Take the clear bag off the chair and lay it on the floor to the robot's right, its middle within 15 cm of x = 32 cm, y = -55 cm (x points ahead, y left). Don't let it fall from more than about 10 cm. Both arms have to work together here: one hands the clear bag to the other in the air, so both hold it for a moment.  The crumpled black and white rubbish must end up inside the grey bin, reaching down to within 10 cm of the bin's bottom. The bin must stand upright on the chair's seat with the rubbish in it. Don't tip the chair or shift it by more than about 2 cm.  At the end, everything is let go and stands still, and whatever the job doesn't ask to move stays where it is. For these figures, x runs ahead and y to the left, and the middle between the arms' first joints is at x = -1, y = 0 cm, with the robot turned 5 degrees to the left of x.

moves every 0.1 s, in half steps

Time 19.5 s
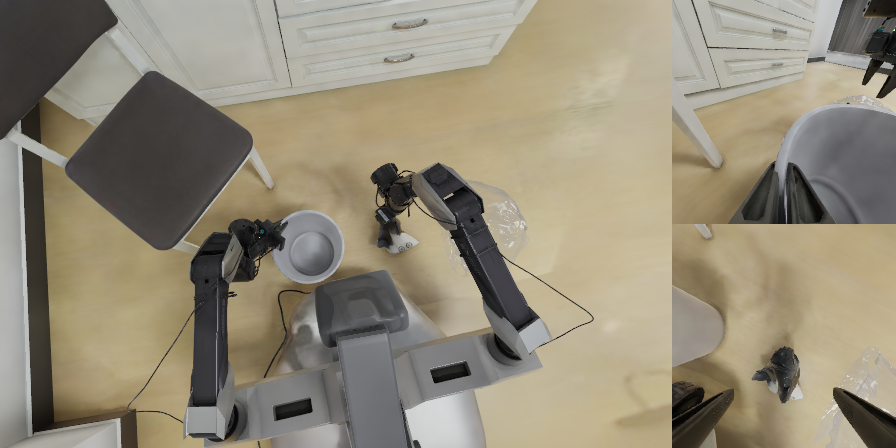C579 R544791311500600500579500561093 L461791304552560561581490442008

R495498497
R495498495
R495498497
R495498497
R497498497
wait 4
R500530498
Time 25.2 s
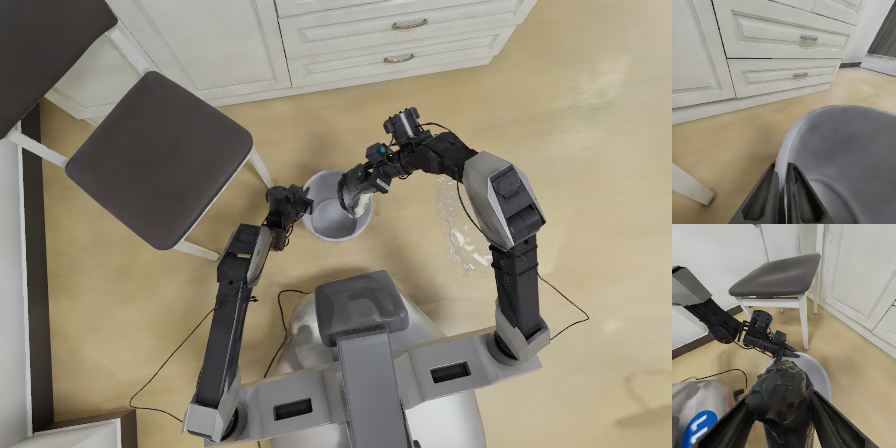C579 R515723319435576498524523594043 L478782330534562571593490464008

R497496495 L505488505
R497498497 L505490505
L503492505
L500496502
hold
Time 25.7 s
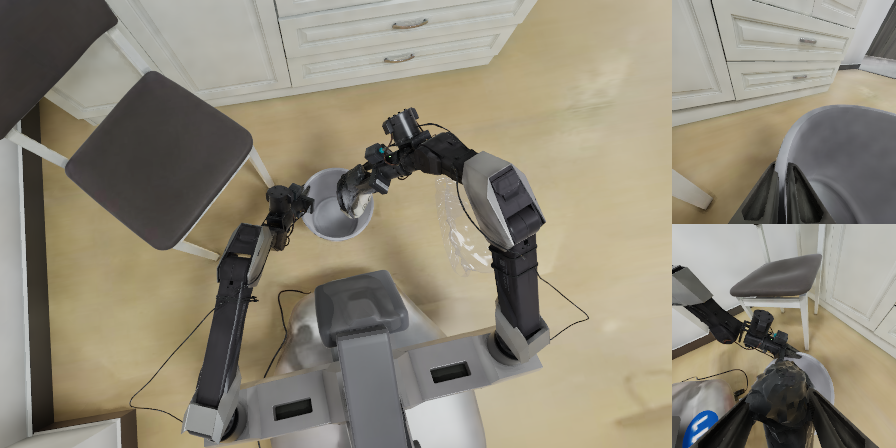C579 R515723318435576498523523595043 L478781330534560572593490464008

hold
hold
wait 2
R491522504500498502490
R482544506500496502490
R473578510502496499490
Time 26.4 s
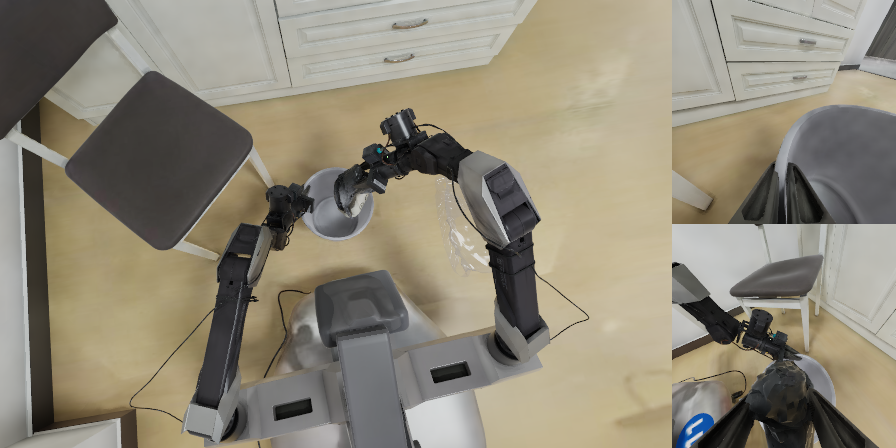C579 R512726320434575498522522595042 L478781330535560572593490464008

R469602511503496495490
R467614509502498492490
R468618505502498492490
R469620499502498490490
R472620495502498490490
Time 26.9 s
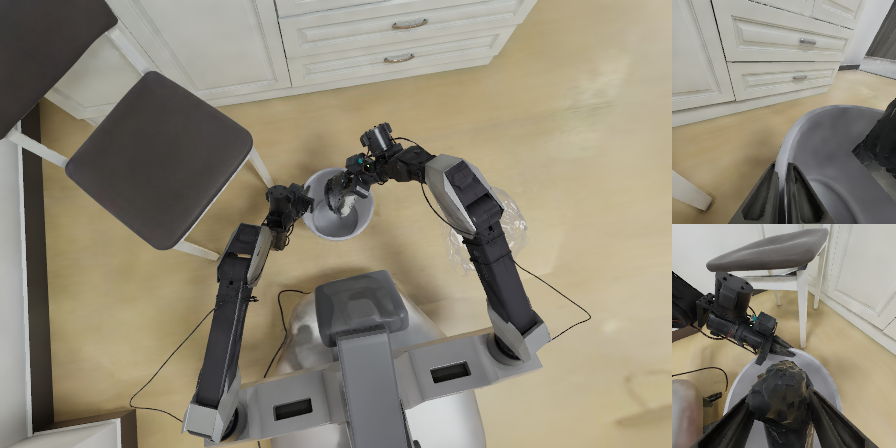C579 R505749323437578501521516596042 L478781330535560572593490464008

R474620490502498490490
R477620484504498491490
R478620478504498491490
R481620475502498490490
R486610474502498492490
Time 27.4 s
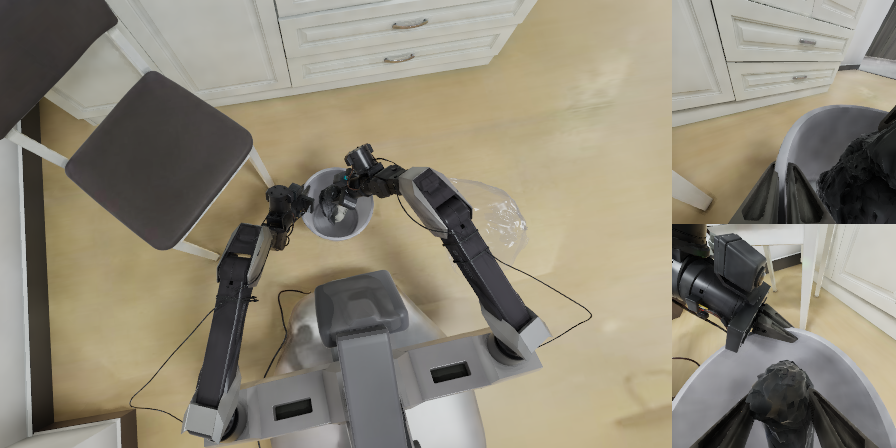C579 R499774321441581504521510597042 L478781330535560572593490464008

R490602473504498493490
R495578478501498494490
R496558481501498496490
R498532491
R501514496
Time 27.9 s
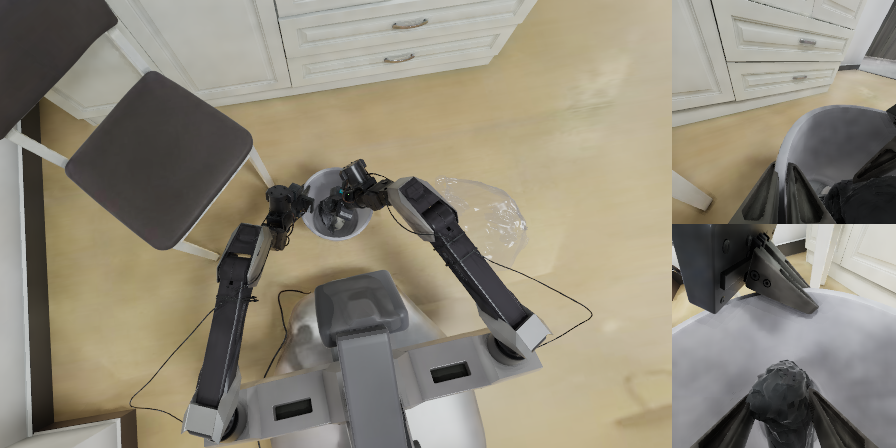C579 R498787317444583504520508598042 L478781330535560572593490464008

R500504500500500498530
R501502502500500498530
R501500504502500499524
R501502502500500498506
hold
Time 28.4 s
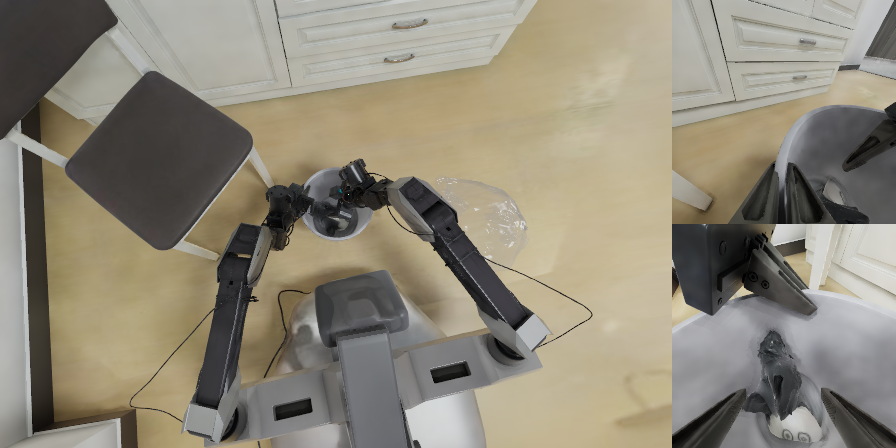C579 R497787317444583505520507598070 L478781330535560572593490464008

hold
hold
R502502499
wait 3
R504470507500502502500
R509438514497502505500
R514390526494502509500
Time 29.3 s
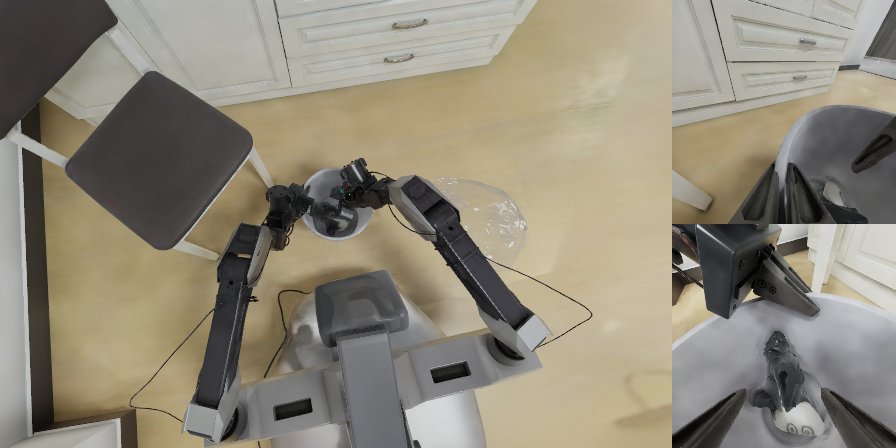C579 R499783316444583501519512597071 L478781330535560572593490464008

R519356540495504511500
R529340544497506512500
R536336539499506512500
R555350536500510510500 L492472498498496500493
R571358538500514510500 L484446498498494501493
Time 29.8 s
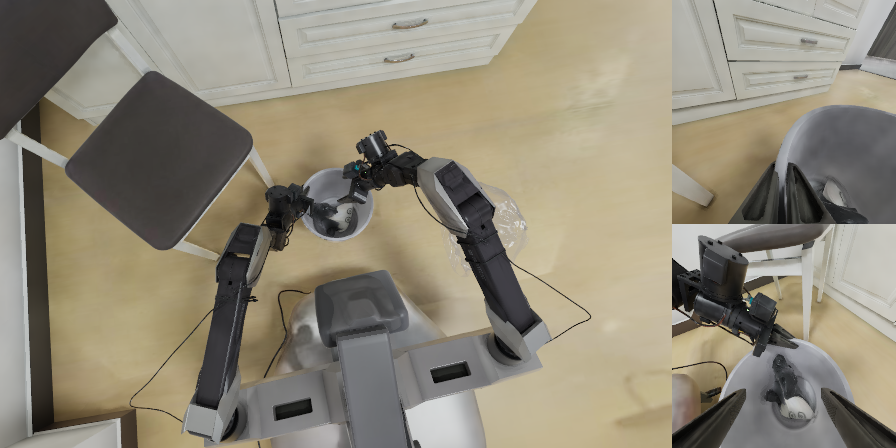C579 R507752321438579498521519596071 L477780329534562571593489466008

R597380544503520507500 L471402499501490502493
R616396550505524503500 L463374499503488503493
R630420549506528499500 L461358499504486501493
R639436547509530498500 L462356497504486501493
R645450541511532496500 L461360491504486501493
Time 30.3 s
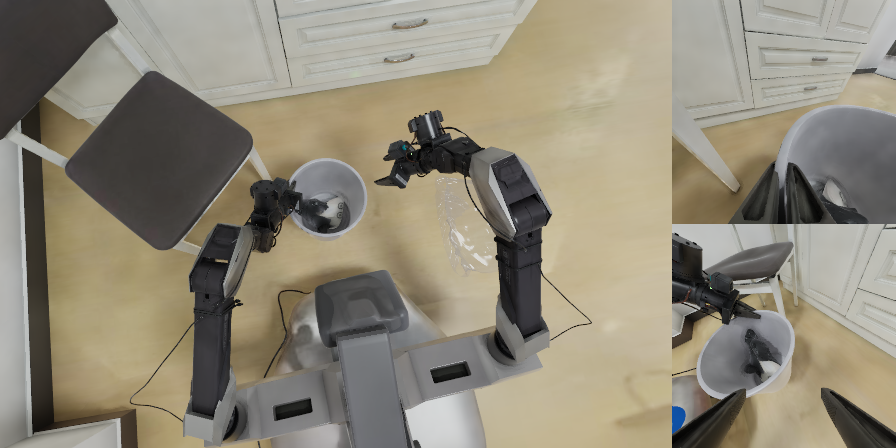C579 R533735328439579510538518591071 L469754326524563573597491476008

R648454535511534496500 L460364486504486501493
R635456522511532496500 L459366482504486501493
R624458515512530495500 L457366482504486501493
R593464508509522496500 L454366479504486501493
R568470506509518498500 L450366478504484499493
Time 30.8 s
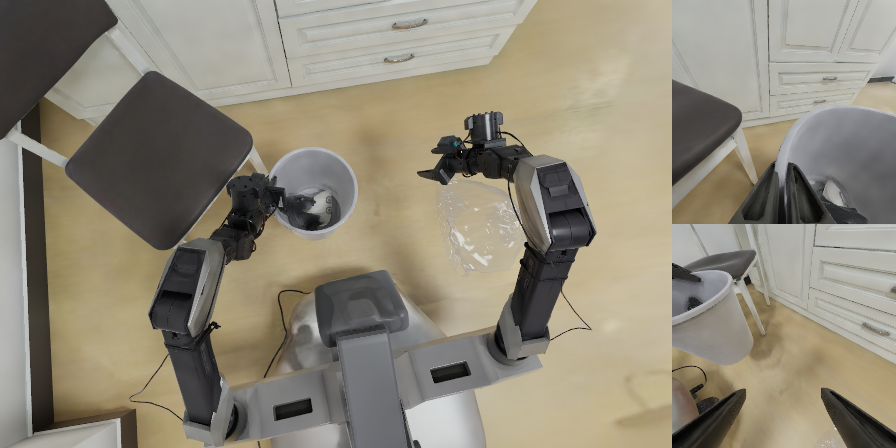C579 R560729331447580527557511581071 L459727321515564575599491487008

R538480505506510499500 L446370475506484499493
R518488504 L442372474506482501493
R505490503 L437376471504480501493
R503492503 L435378470506482499493
R501494502 L430376473508480500493
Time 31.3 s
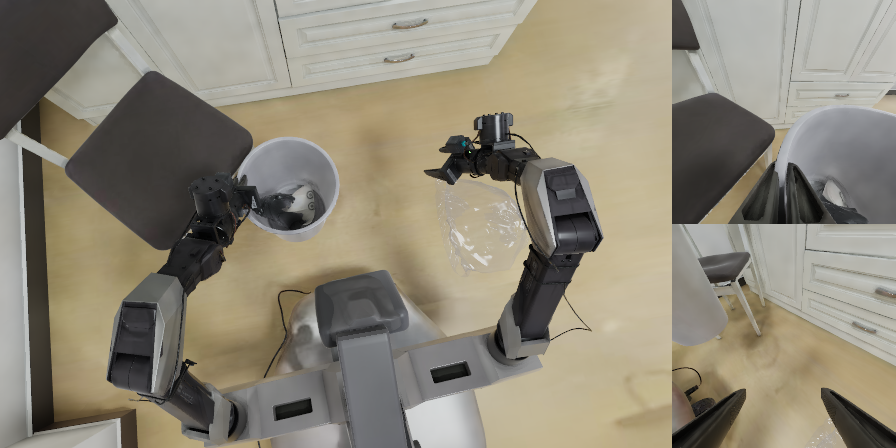C579 R563728331448580530559509580071 L446701313505564577600491502008

R503494503 L424380472506478501493
R501494502 L420386473506476501493
R501496502 L414388473506474499493
L405396477506470501493
L400404480506470501493
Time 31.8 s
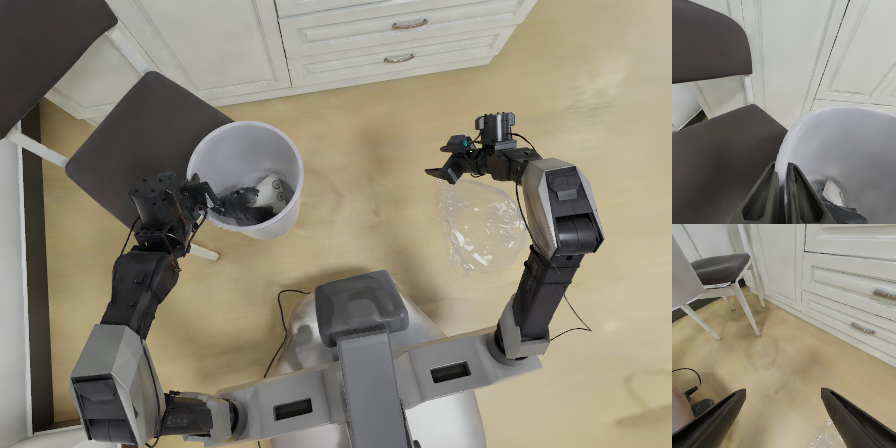C579 R563727331448580530560509580071 L427677306489563577597490522008

L390420488503466503493
L381434492501464502493
L371458504501466502493
L367482514499466504493
L360508516497466503493
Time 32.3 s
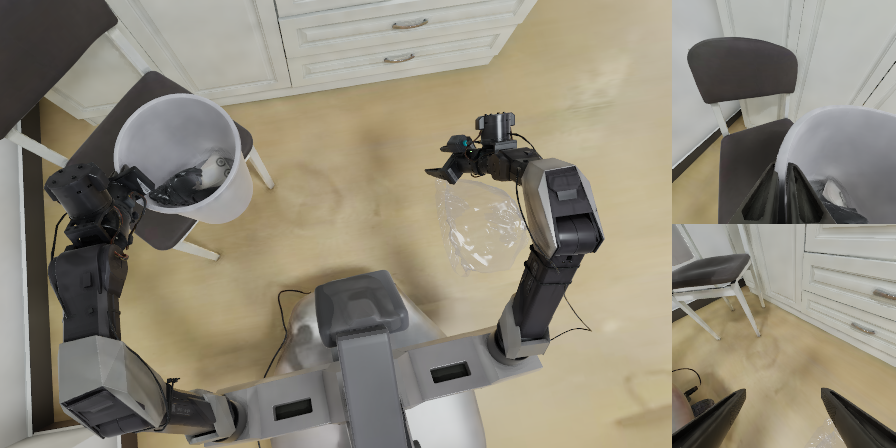C579 R563727331448580530560509580071 L400664306470561573588489546008

L362524517497468503493
L362536510495470503493
L364542509496474501493
L380552502496478501493
L396562498498482501493
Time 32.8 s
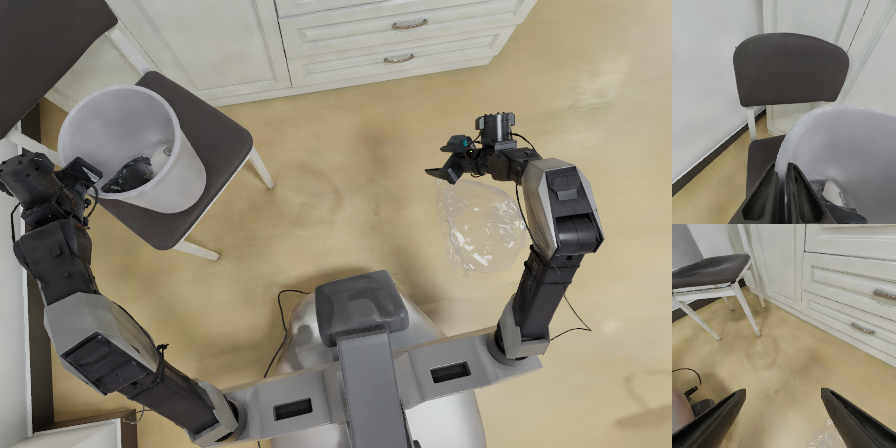C579 R563727331448580530560509580071 L372672309456561565578490562008

L429558495498488501493
L454550493498490501493
L477534494498494500493
L488522497
L493516496
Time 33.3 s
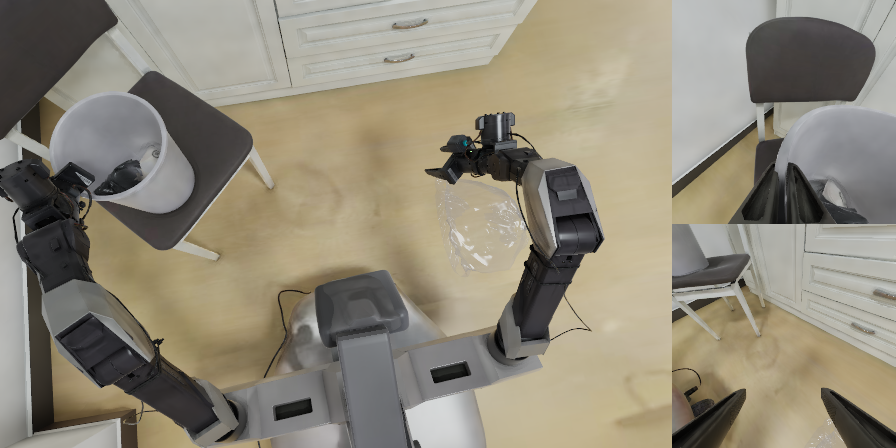C579 R563727331448580530560509580071 L365678308452560564575490565008

L495514497
L495514495
L495514497
L495512497
L495512497
L497512495
L497510495
L499506498
L499506498
L498506500
L498506500
L498506500
L498504500
L498504500
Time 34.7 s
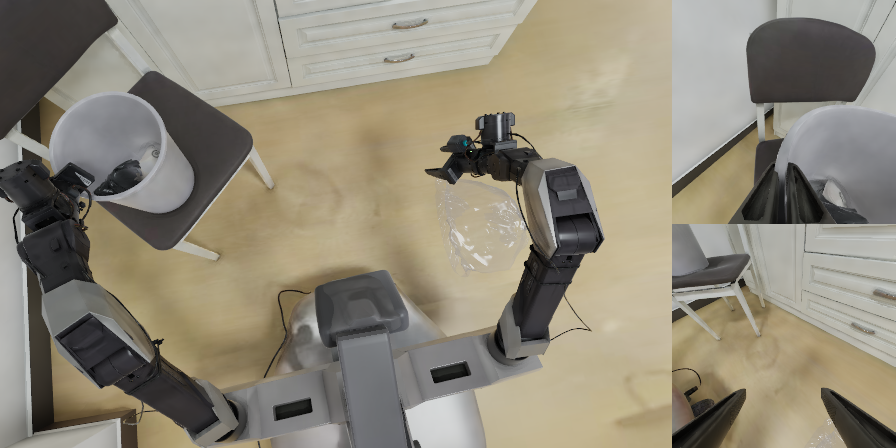C579 R563727331448580530560509580071 L365678308452560564575490566008

L498504500
L500504500
L500504498
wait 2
L500504500498500500540
L500504500498500500540
L502500500500502500533
L503486503504502501514
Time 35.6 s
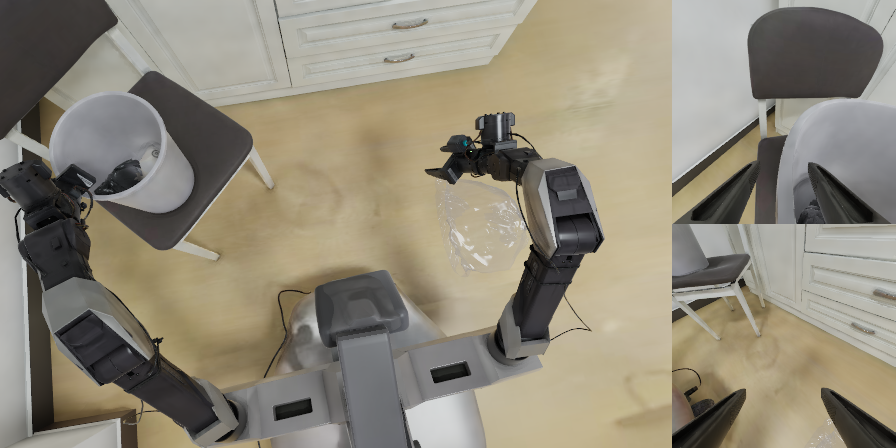C579 R563727331448580530560509580071 L364681308452562562574491566048

L502488500
L502492500
L501492502
L502494500
L505476497
L508458494
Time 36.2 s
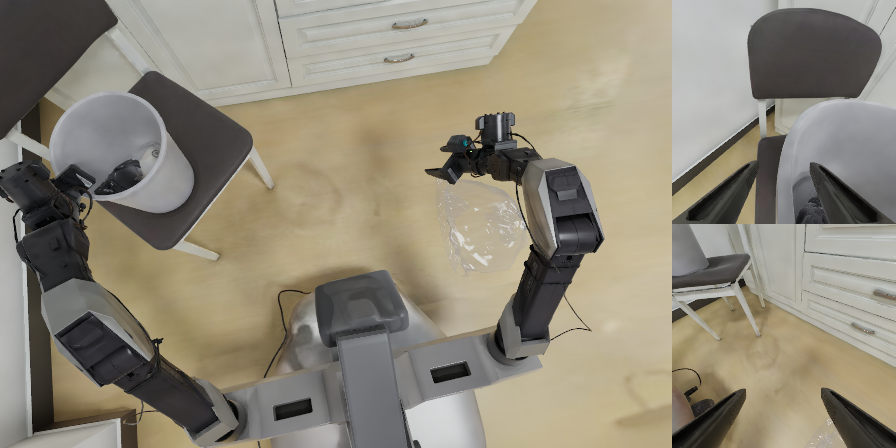C579 R563727331448580530560509580071 L365679307453563562574491566050

L509432490
L511414486
L518412477
L523416471
L527432463
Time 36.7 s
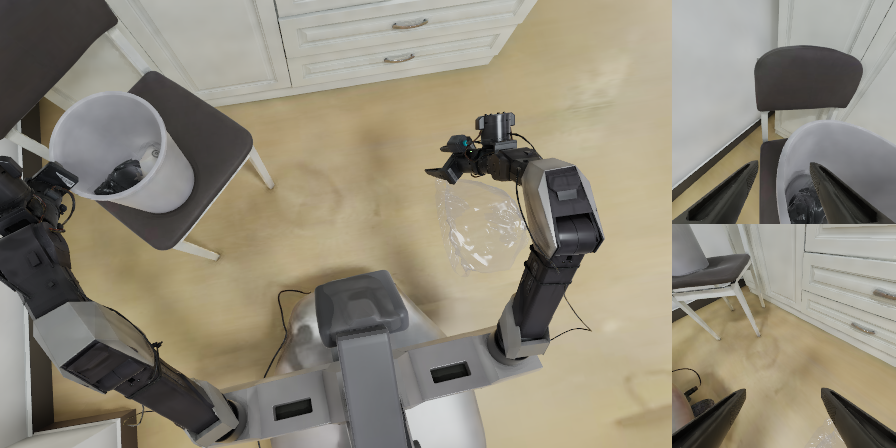C579 R563727331448580530560509580071 L369662302453562562574490566050

L527438463
L524456469
L518464476
L511482486
L503492495
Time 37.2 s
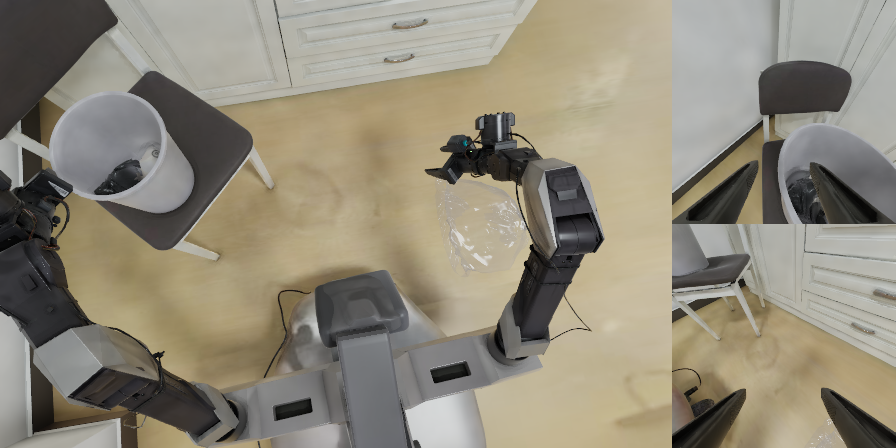C579 R563727331448580530560509580071 L373654296452561563574490566050

hold
hold
hold
hold
hold
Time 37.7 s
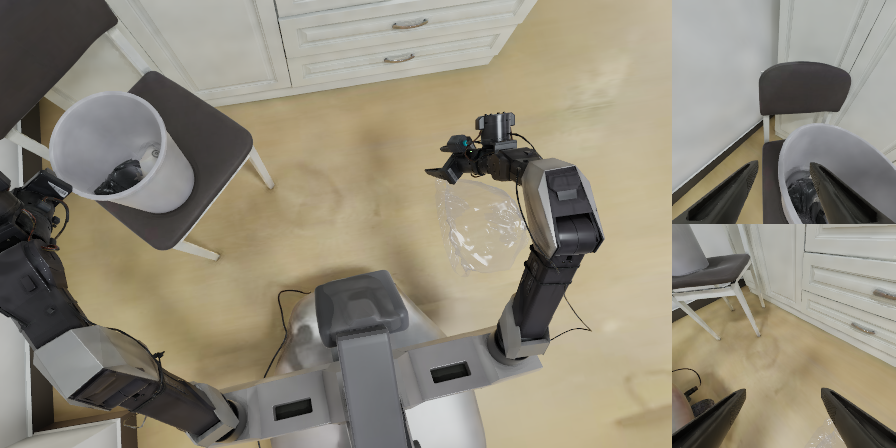C579 R563727331448580530560509580071 L374653296452561563574490566050

hold
hold
hold
hold
hold
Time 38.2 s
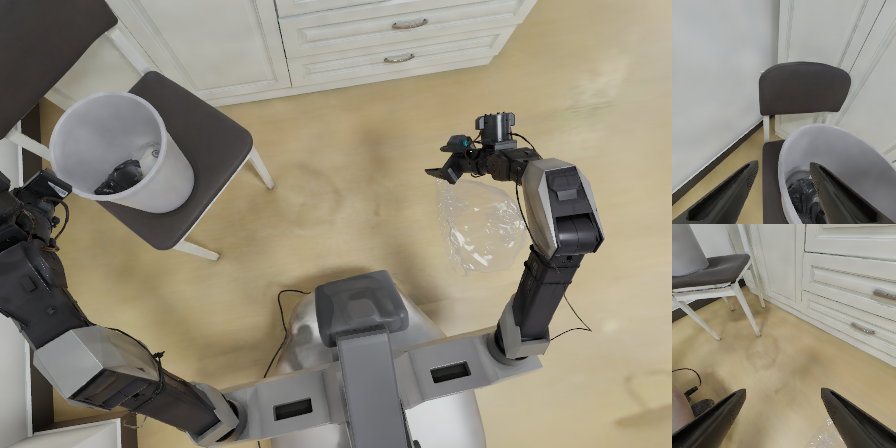C579 R563727331448580530560509580071 L374653296452561563574490566050

hold
hold
hold
hold
hold
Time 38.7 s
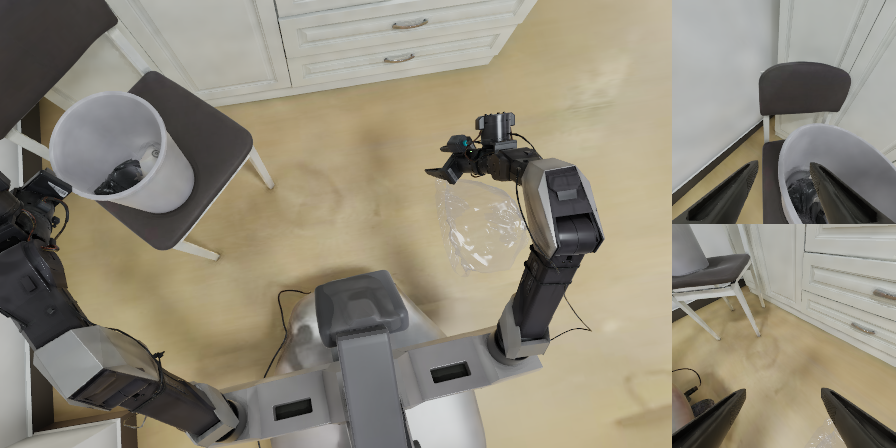C579 R563727331448580530560509580071 L374653296452561563574490566050

done
